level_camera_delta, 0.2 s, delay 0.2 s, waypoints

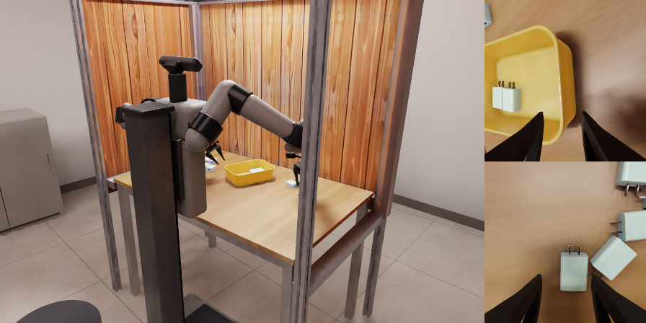R 264 631 1468, -18 96 20, 73 0 68, 43. L -108 607 1670, 60 78 -18, -78 51 -35, 33. Camera 719, 0 34 94, 100 0 0

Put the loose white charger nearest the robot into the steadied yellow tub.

R532532480490502490499 L518528506501501500501
